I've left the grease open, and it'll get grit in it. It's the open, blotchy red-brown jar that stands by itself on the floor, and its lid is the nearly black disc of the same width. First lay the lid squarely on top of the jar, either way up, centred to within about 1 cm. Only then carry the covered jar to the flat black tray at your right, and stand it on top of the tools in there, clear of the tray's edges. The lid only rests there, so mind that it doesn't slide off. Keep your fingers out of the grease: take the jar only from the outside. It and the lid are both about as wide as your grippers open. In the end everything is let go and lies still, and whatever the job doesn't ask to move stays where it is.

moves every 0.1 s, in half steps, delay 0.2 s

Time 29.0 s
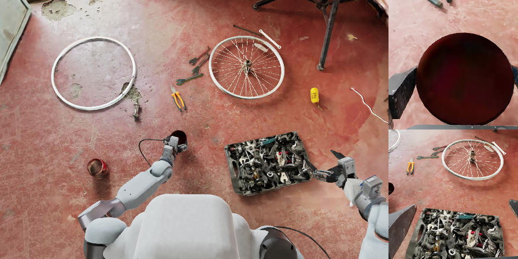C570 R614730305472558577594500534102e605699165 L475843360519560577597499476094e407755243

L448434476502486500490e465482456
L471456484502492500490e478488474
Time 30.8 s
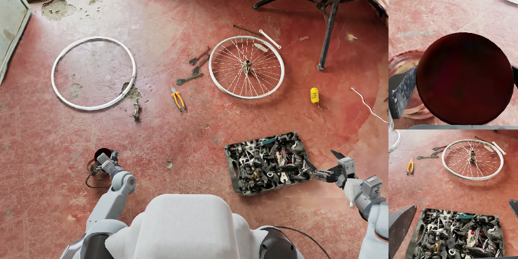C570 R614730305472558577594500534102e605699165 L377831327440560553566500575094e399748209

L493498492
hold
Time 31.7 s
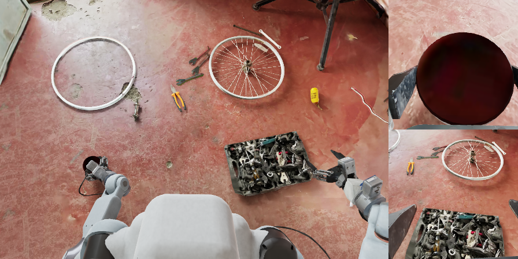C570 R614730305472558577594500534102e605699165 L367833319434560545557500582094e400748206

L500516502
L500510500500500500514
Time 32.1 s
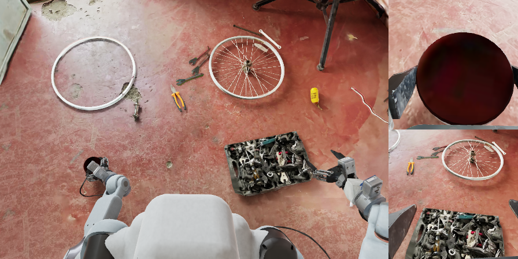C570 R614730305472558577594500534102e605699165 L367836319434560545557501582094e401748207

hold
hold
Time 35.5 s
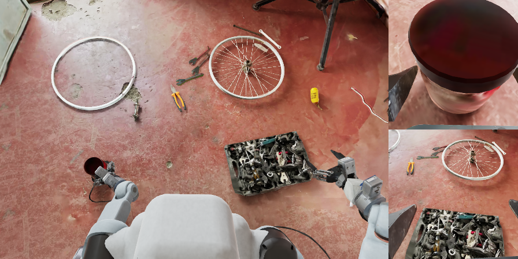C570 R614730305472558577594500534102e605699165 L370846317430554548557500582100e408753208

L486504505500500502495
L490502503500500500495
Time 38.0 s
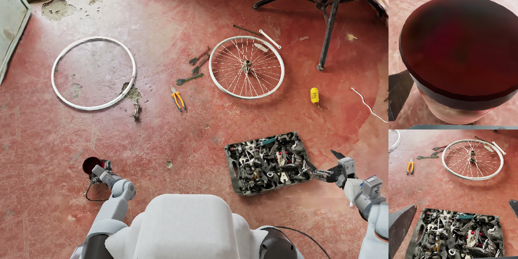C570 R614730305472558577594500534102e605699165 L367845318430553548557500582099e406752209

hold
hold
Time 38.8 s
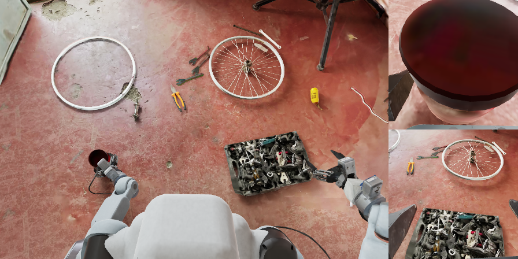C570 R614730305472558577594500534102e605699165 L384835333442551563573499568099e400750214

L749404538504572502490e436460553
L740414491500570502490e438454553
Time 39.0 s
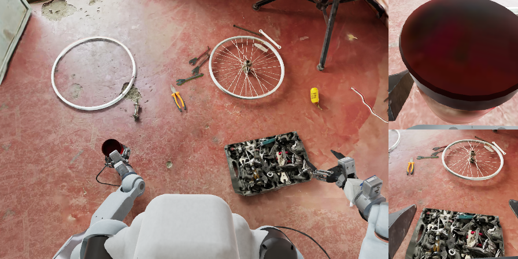C570 R614730305472558577594500534102e605699165 L401828341453550573584498554099e395747217

L719428450496566500490e441452548
L681438425494556500490e449452540
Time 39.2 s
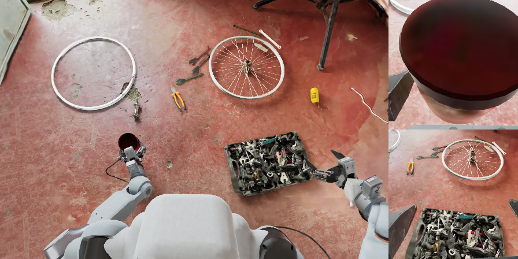C570 R614730305472558577594500534102e605699165 L430817343477549584597499526099e387742224

L640450418494546500490e458458533
L601462426494534498490e470466524
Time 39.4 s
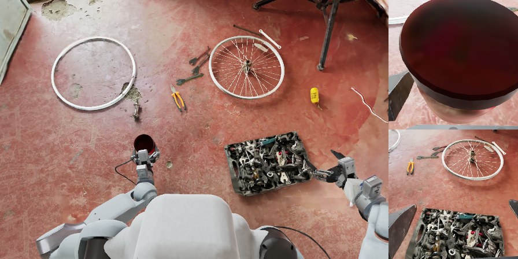C570 R614730305472558577594500534102e605699165 L448811336494551586600501506099e382737228

L557478452496520498490e481478513
L525488480498508500490e492492507
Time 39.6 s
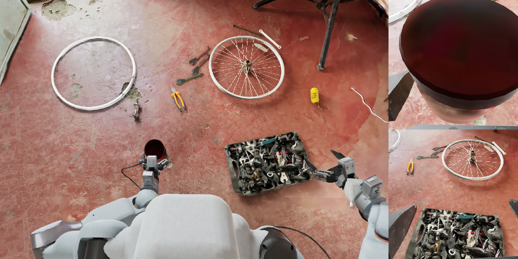C570 R614730305472558577594500534102e605699165 L458808328505553585600501493099e379734230

L508496497
L504498502
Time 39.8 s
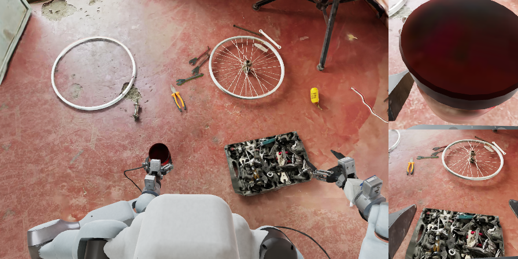C570 R614730305472558577594500534102e605699165 L461806326508553584600500491099e378732231

hold
hold
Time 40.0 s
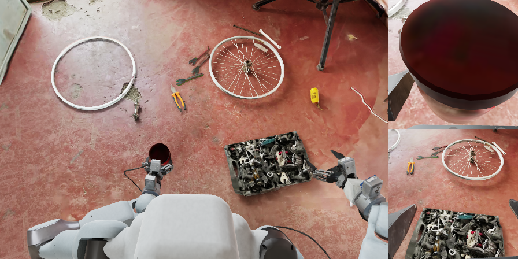C570 R614730305472558577594500534102e605699165 L461806326508553584600501490099e377732231

hold
L514506503500504498490e504506504
L545520511502512496490e519522511
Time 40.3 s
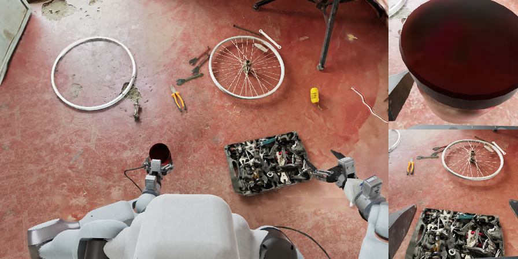C570 R614730305472558577594500534102e605699165 L461806326508553584600501490099e378732232

L592540521502520494490e540546521
L640560526502530494490e565568535
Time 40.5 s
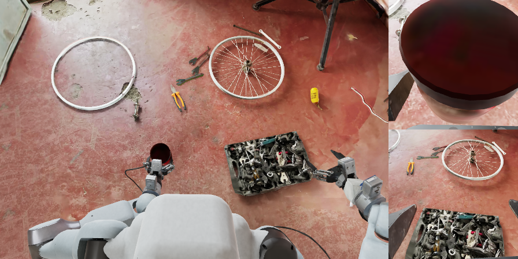C570 R614730305472558577594500534102e605699165 L465807327512553584599499486099e379734233

L683568529502542494490e584576550
L716572522502550494490e601576565
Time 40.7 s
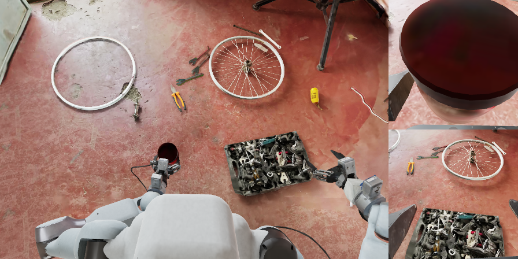C570 R614730305472558577594500534102e605699165 L475811329519552583598497479099e383738235

L740566515502556494490e618572580
L754558498502560498490e631560589
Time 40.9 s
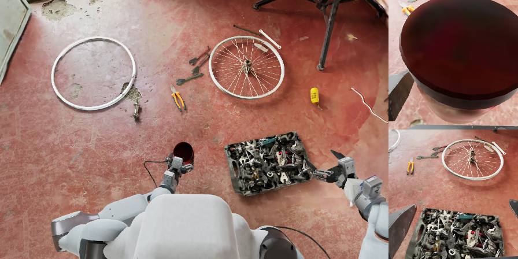C570 R614730305472558577594500534102e605699165 L496818331534551579593494463099e392746240

L749548484504562502490e637544594
L738536471504564504490e639526594
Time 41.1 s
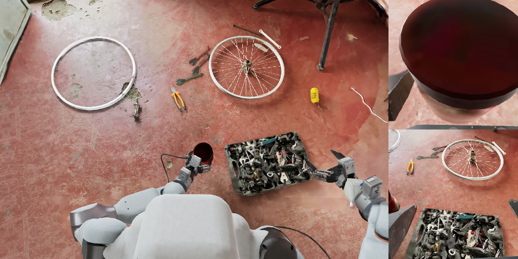C570 R614730305472558577594500534102e605699165 L528825331555549567580493440099e408754250

L708530465505560508490e633508589
L672522465505552510490e622496577
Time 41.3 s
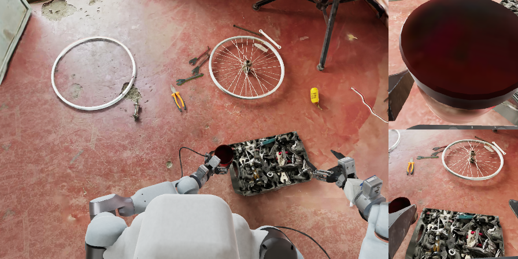C570 R614730305472558577594500534102e605699165 L554828327570549553563494423099e422758259

L632518468505542512490e603488563
L590514475505532510490e578486546
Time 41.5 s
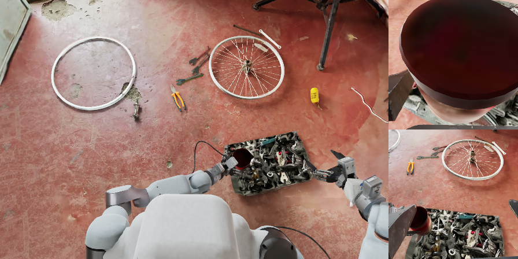C570 R614730305472558577594500534102e605699165 L569829324576550542551496414099e431758265

L551510486502520506490e546488527
L518508497500506504490e519494511
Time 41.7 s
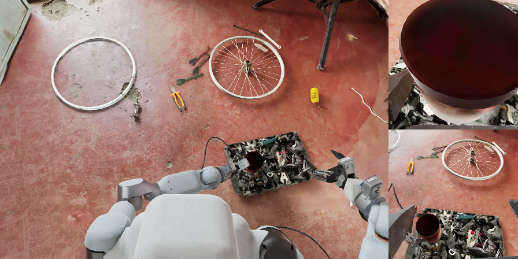C570 R614730305472558577594500534102e605699165 L582830321579552532538499408099e441757271

L502504500
hold
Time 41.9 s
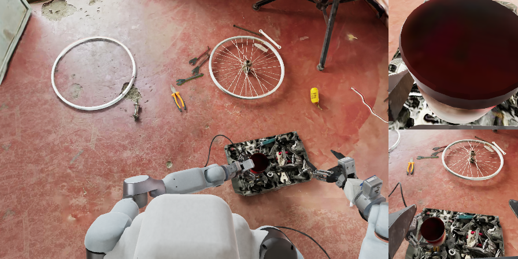C570 R614730305472558577594500534102e605699165 L585831320580553528533500406099e445756273

L504496498
L504496498
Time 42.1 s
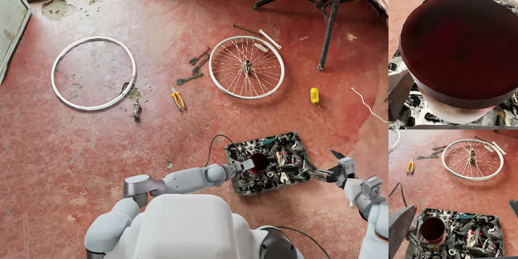C570 R614730305472558577594500534102e605699165 L585832320579554528533501406099e445756274

L504496498
L504496498
L504496498
L504496500
L502498500
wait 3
L502510500
L502518500
L500524498
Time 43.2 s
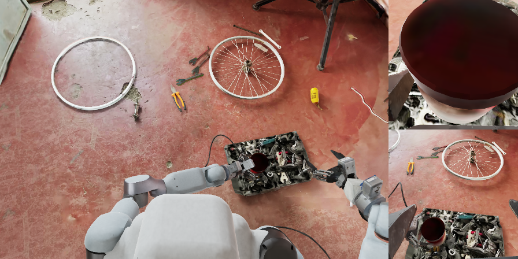C570 R614730305472558577594500534102e605699165 L586832320580553528533500406099e446756274

L498516496
L498514496
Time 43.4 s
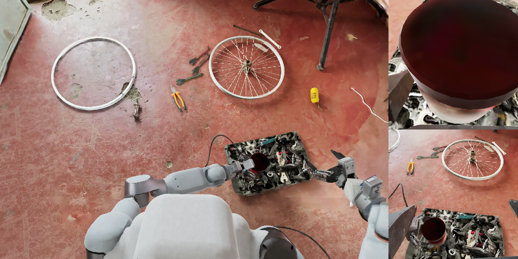C570 R614730305472558577594500534102e605699165 L586834320580553529534500406099e447756274

L500512498
L500514496
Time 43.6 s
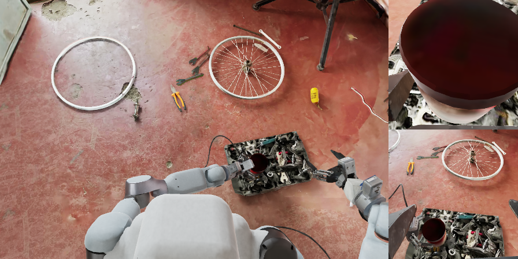C570 R614730305472558577594500534102e605699165 L586834320580553529534500406099e447756273

L500514496
L500514496
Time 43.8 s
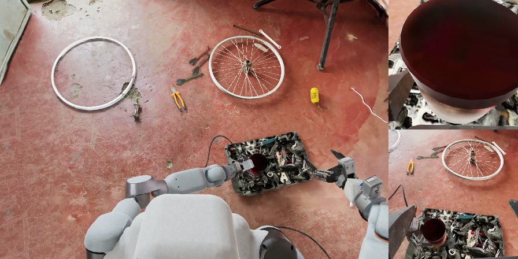C570 R614730305472558577594500534102e605699165 L586835320580553529534500406099e447756273

L500514498
L500510498
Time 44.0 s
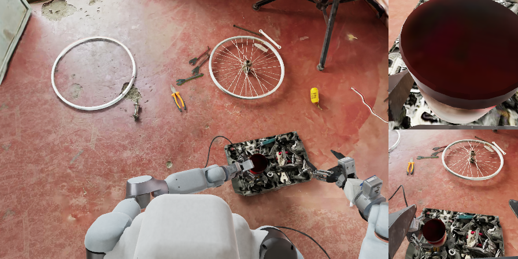C570 R614730305472558577594500534102e605699165 L586836320580553529534500406099e448756273

L500506496
L500502496e499496508
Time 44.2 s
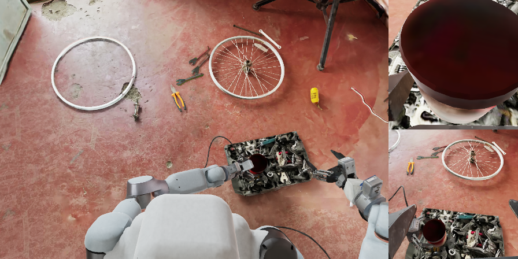C570 R614730305472558577594500534102e605699165 L586837320580553529534500406099e448756273

L500502496e499496508
hold
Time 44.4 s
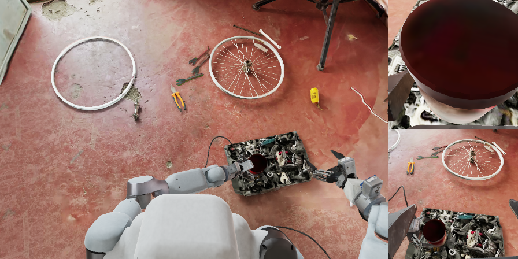C570 R614730305472558577594500534102e605699165 L586838320580553528534500406099e448756273

L498502502500500500514
hold
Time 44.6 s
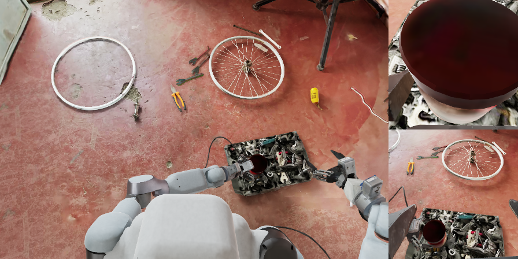C570 R614730305472558577594500534102e605699165 L586838319580553528533500406099e448756274

hold
L496504500
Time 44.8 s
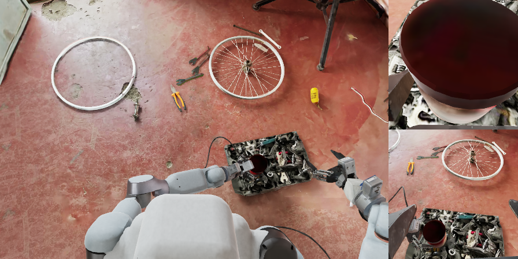C570 R614730305472558577594500534102e605699165 L586837319580553528533500406100e448756274

L496504500
L496504500
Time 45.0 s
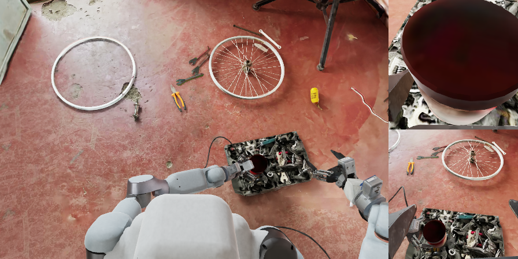C570 R614730305472558577594500534102e605699165 L586837320580553528533500406100e448756274

L477494494
L461482489
L453474485
L458466479
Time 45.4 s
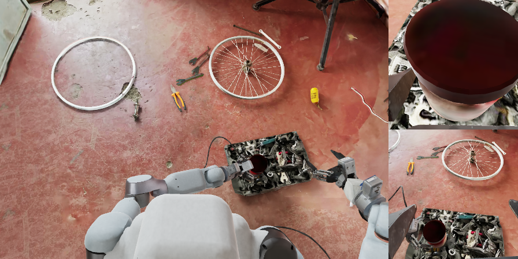C570 R614730305472558577594500534102e605699165 L584836319580553528533500406100e445755274

L458466479
L458468479
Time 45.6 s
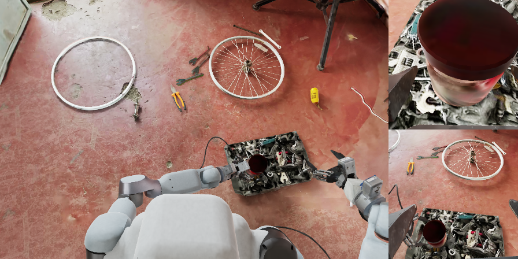C570 R614730305472558577594500534102e605699165 L578833317580553528533501406100e438755274

L457468481
L457468481
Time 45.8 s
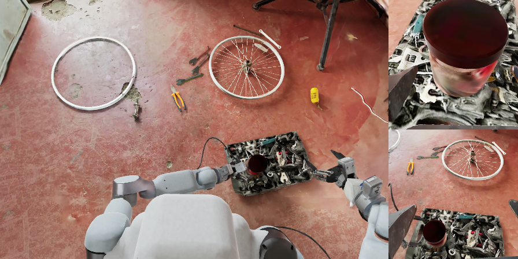C570 R614730305472558577594500534102e605699165 L575830316580553528533500406100e433755273

L475480488
L493492492
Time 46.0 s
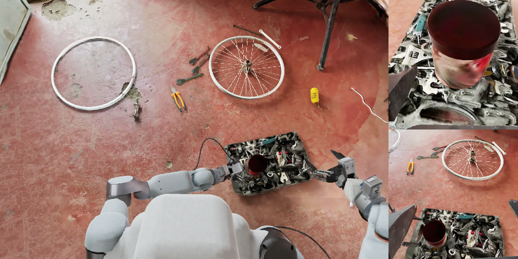C570 R614730305472558577594500534102e605699165 L569826314580553528533500406100e427754273

hold
L496504500
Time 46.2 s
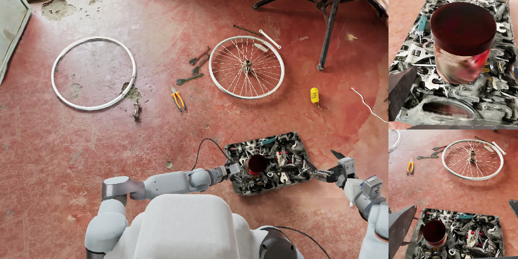C570 R614730305472558577594500534102e605699165 L568825313580553528533500406100e425754272

L496506500
L496506500
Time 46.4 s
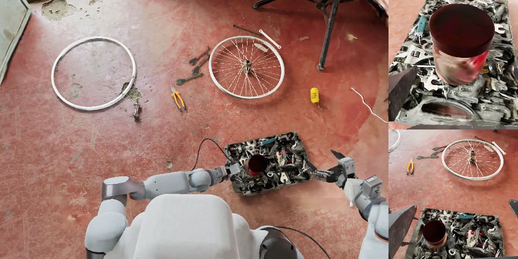C570 R614730305472558577594500534102e605699165 L569825313580553528533500406100e425754272

L496506500
L496504500
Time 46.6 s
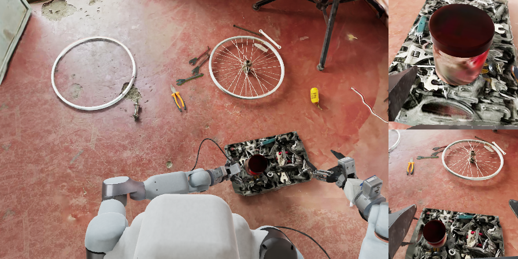C570 R614730305472558577594500534102e605699165 L569825313580553528533500406100e425754272

L496504500
L498504500
